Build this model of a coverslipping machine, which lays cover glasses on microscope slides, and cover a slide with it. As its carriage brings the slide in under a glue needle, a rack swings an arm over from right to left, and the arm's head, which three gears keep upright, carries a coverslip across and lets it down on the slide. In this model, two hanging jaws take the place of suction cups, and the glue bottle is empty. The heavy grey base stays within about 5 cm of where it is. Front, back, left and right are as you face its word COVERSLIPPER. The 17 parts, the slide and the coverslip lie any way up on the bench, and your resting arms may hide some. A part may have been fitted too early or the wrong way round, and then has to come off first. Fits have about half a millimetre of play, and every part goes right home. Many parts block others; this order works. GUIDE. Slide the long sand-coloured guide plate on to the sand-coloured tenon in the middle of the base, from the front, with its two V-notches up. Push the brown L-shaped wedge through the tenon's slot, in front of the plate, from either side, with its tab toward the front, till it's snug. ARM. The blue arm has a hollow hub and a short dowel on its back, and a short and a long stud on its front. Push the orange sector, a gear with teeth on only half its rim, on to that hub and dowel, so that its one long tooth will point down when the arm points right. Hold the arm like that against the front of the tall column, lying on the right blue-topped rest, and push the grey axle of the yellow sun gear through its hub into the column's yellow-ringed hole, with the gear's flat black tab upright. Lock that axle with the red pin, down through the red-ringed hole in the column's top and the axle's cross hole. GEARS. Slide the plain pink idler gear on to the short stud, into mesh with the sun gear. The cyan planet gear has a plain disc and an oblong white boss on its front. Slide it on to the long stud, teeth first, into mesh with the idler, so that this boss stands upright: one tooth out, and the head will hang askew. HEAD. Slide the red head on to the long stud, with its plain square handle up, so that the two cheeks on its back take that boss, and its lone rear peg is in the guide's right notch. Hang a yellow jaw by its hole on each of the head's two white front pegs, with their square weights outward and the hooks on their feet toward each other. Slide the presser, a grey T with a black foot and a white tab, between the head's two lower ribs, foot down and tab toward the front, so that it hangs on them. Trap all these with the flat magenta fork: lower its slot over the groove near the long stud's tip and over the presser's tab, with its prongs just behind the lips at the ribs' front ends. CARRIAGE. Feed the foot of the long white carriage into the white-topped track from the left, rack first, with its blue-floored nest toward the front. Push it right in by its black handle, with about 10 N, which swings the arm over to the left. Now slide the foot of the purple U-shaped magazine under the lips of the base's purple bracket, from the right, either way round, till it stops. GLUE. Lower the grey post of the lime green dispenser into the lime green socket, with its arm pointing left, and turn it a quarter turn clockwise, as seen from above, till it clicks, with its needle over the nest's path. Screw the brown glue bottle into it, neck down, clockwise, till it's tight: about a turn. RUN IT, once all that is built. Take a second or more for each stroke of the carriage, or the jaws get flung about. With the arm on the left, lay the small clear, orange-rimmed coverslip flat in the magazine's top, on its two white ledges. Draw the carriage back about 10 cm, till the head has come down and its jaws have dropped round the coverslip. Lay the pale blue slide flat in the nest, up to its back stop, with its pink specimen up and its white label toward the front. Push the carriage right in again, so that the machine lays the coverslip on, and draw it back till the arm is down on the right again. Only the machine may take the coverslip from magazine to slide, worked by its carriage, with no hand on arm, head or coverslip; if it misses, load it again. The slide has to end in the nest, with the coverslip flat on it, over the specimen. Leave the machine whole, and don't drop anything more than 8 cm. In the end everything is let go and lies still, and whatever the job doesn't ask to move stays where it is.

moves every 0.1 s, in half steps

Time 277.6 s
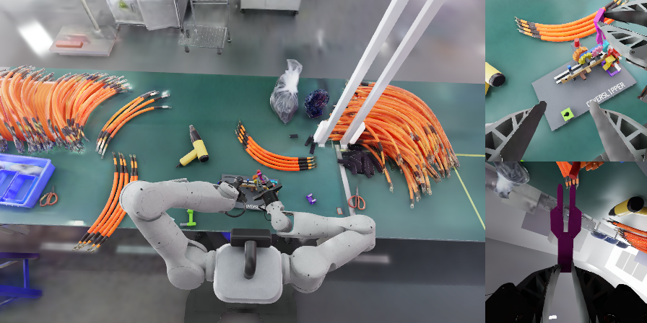C561 R526781388469506595411534469017e618747307 L497782370518585550582516445058e431674314

R521498488502520526490e494554476
R527502488500520526490e494550474
R531506486500520524490e494546472
R535506486500522522490e494544472
R537512485499522520490e492540472
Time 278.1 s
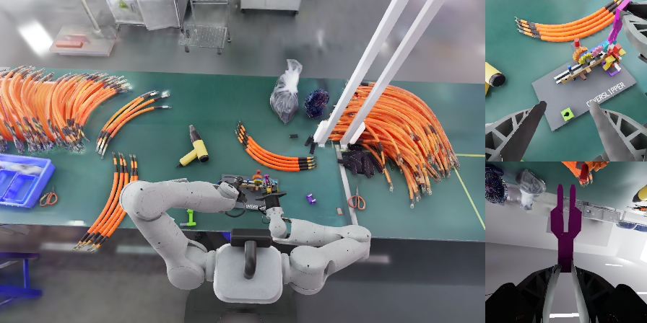C561 R535782385488500599402515488017e616759300 L497782370518585550582516445058e431674314

R537512485499520518490e494536470
R537514487497518516490e496530470
R537514487499518514490e496526474
R533512486499516512490e494522478
R527514488497514510490e497518480
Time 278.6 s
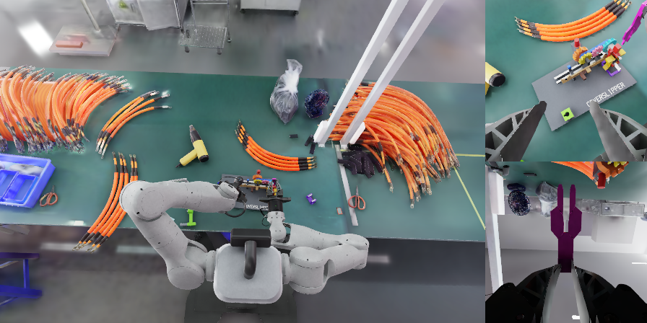C561 R544785382504500600400503504017e615765294 L497782370518585550582516445058e431674314

R521508490499510508490e497514484
R514506493500508506490e497510488
R510504495e497506492
R504502498e500502496
hold
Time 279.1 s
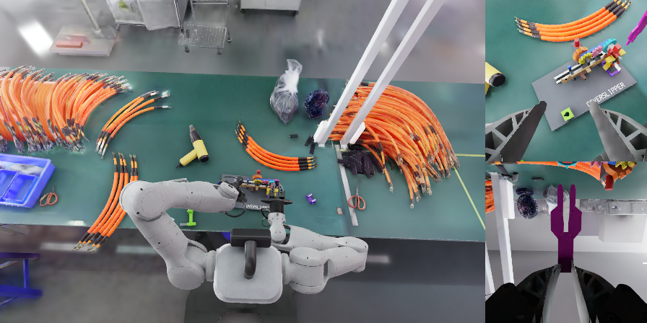C561 R547786381508500600400499508017e615768291 L497782370518585550582516445058e431674314

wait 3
R500524500e496508498
R500566502e486524497
R496582500e482528495
R498550498e490516497
R498514500
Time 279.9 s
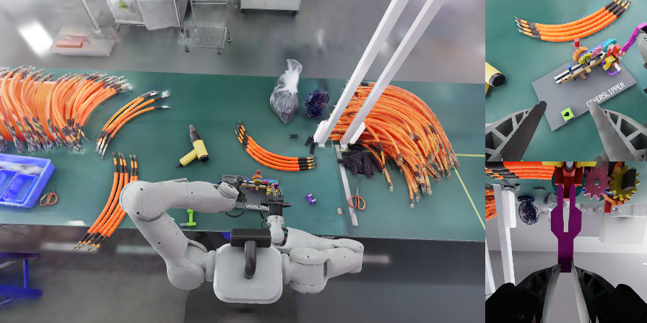C561 R547797381509500600400499509017e612771291 L497782370518585550582516445058e431674314

hold
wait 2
R498504500
R498506500
R498508500
R498510498e493516482
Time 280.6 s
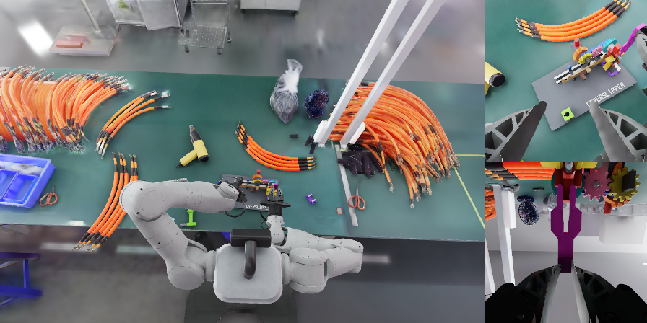C561 R547797381508500600400499508017e612772290 L497782370518585550582516445058e431674314

R498510498502500500490e490520479
R502512498
R500510500
R498504500
Re495508492
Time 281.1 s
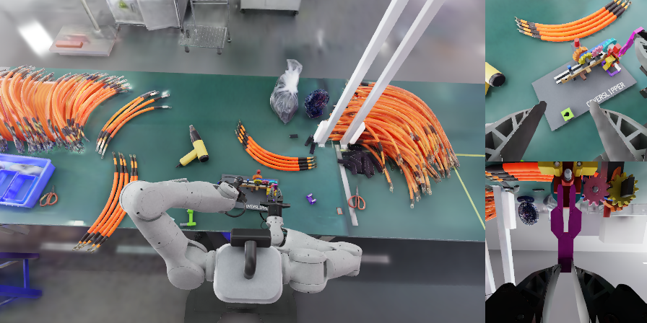C561 R547799381509499600400499509017e611774288 L497782370518585550582516445058e431674314

Re495508492
hold
hold
hold
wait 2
R502500502
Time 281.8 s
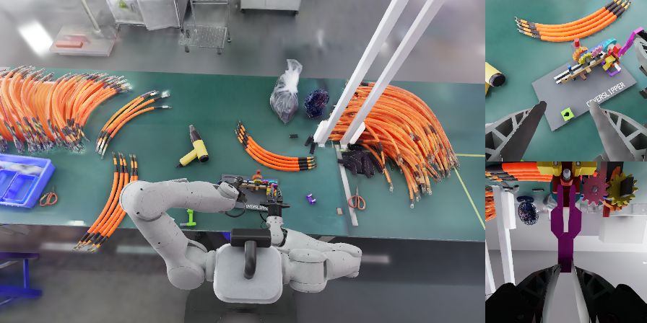C561 R547799381509499600400499509017e611775287 L497782370518585550582516445058e431674314

hold
hold
Re495506492
Re495506492
hold
hold
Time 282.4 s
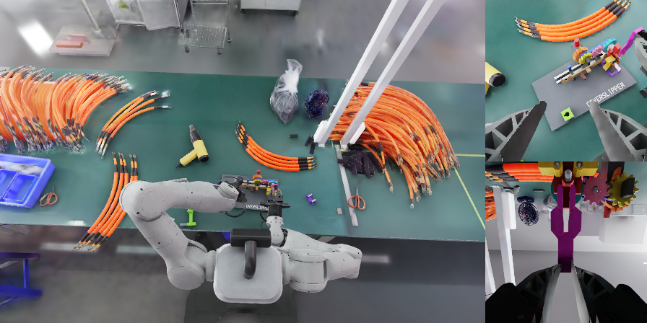C561 R547799381509499600400499509017e611775286 L497782370518585550582516445058e431674314

hold
R498500500
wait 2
Re495508492
Re495508492
hold
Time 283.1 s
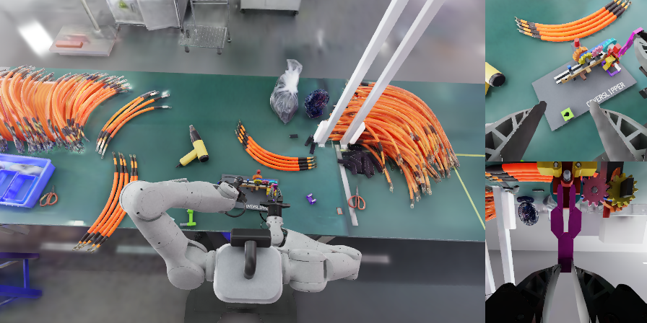C561 R547799381509499600400499509017e610776285 L497782370518585550582516445058e431674314

hold
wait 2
R498502500
R498504500
R500506500
R500506500e493512484
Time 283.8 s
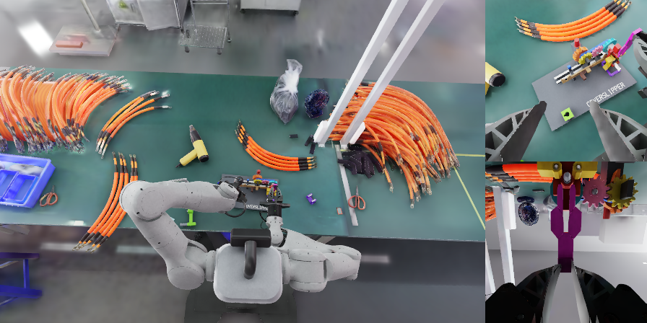C561 R547800382508499600400499508017e610776285 L497782370518585550582516445058e431674314

R500506500e491514481
R502510498
R500508500
R500504500
hold
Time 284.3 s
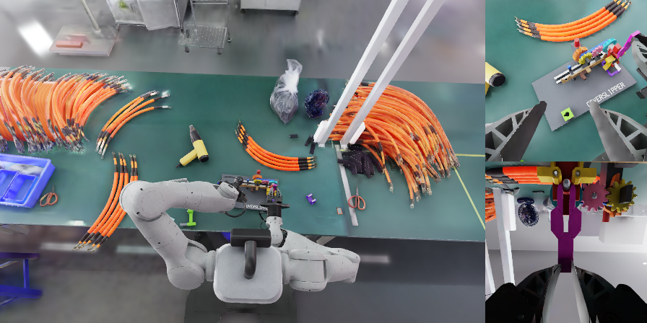C561 R547802382509499600400499509017e609778282 L497782370518585550582516445058e431674314

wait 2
R500508500
R500516500
R500512500
R498514498
R498518500
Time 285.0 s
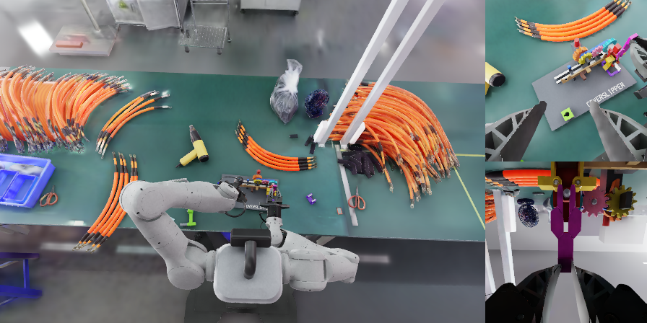C561 R547804382509499600400499509017e608779282 L497782370518585550582516445058e431674314

R498514500e491512489
R500512500e491512487
R502514498
R500512500
R498512500
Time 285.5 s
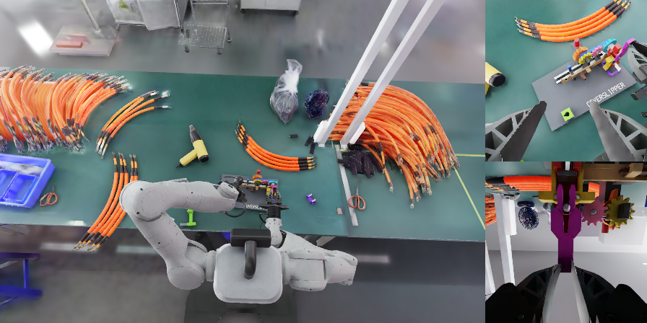C561 R547807382509499600400499509017e606781280 L497782370518585550582516445058e431674314

R498512500
R500514500
R498510500
R498508498
R498508498
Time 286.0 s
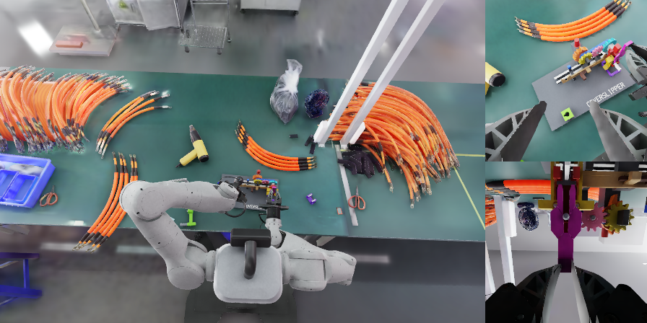C561 R547810382509499600400499509017e606781280 L497782370518585550582516445058e431674314

R500510498
R500510500
R498508500
R498508500
R498508500
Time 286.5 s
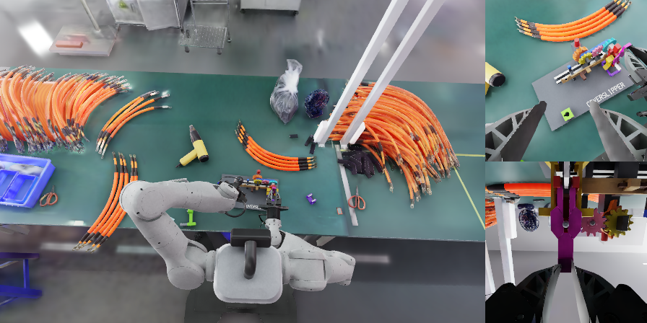C561 R547812382509499600400499509017e605782280 L497782370518585550582516445058e431674314

R498508500
R498508498
R498508498
R500510498
R500508498
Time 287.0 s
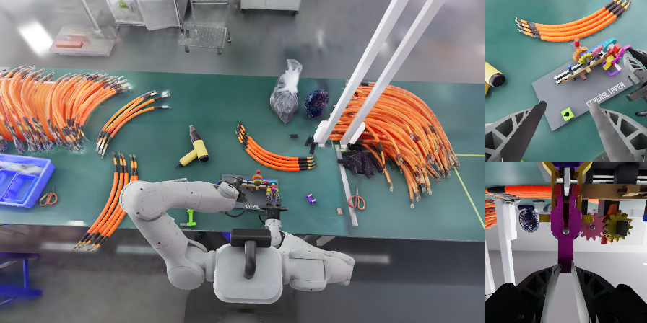C561 R547813382509499600400499509017e604783280 L497782370518585550582516445058e431674314

R500506498
R500506498
R498506498
R498506498
R500506498
R500506498
R500506498
R500506498
R500504498
R500502500500500500523
R500500500500500500523
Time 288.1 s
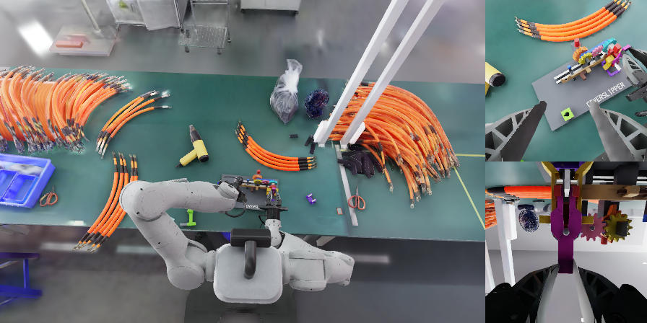C561 R547814382509498600400499509030e604783280 L497782370518585550582516445058e431674314

R500498500500500500517
hold
R499496488
R498498478
R498498474
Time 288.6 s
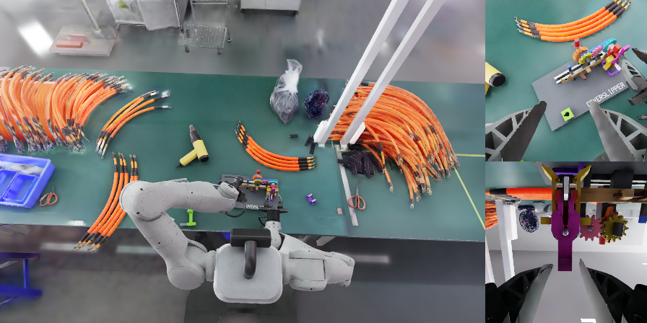C561 R546814379509499600400499509039e604783279 L497782370518585550582516445058e431674314

R498496478
R501496480
R501498480
R501498482
R501496488
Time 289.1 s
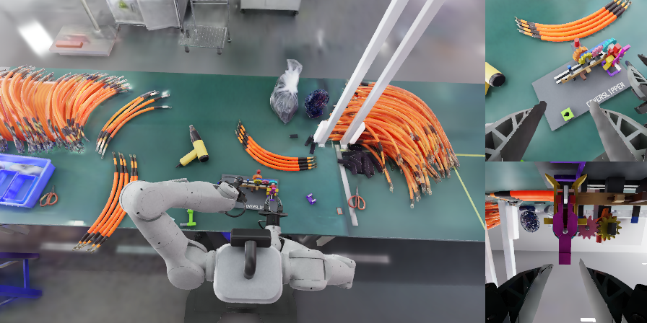C561 R546814374509499600400499508039e605782277 L497782370518585550582516445058e431674314

R501482488500500500510
R501470484502500500510
R499466482502500500515
R499468482500500500511
R499478490500500502506
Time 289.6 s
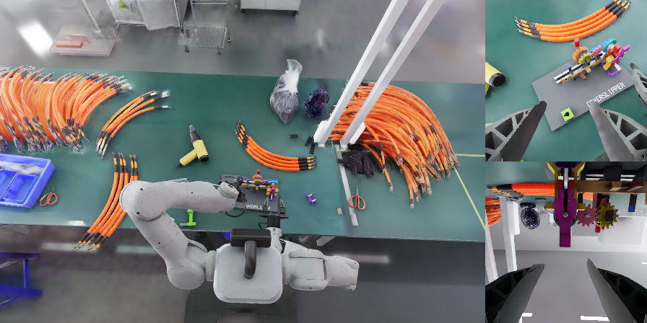C561 R545808370508499600400499508058e607780275 L497782370518585550582516445058e431674314

R502490498e499500488
R502496500e499502490
R502494500
R500494500
R500494502
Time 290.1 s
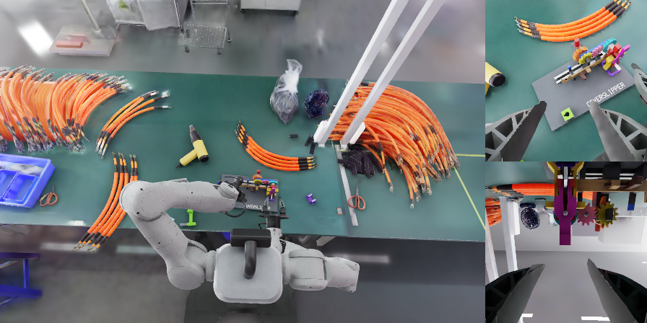C561 R546808370508499600400499508059e608780274 L497782370518585550582516445058e430674315

R500496502
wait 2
L499498516502496494500e492506503
L490494557507486481500e469524510
L462496611512472465500e439550518
L412510650517458455500e415576520
L343536665523446456500e403598513
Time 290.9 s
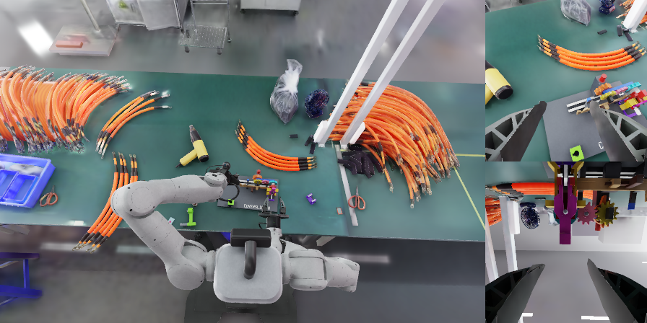C561 R546808370508499600400499508059e608780274 L486781396526571566594499465058e418685317

L272578646526440464500e396618497
L212622594524440476500e396628477
L312596529509464491500e440578480
L302612480506468500500e447576466
L248630447517466507500e438594444
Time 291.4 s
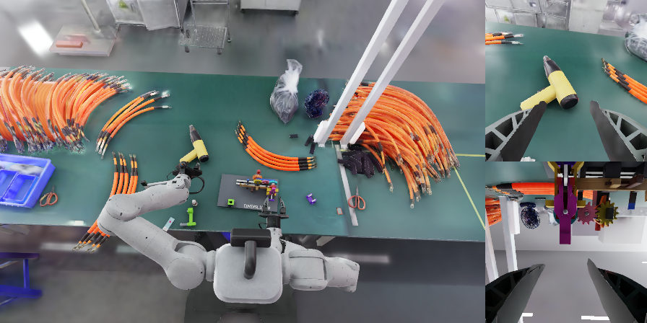C561 R546808370508499600400499508059e608780274 L429803412505551586599489500058e399708312

L307620435502472506500e457568457
L345608405499482508500e467558452
L333600381505486514500e466560438
L333618349495482514500e469558436
L409568398497492510500e483534459
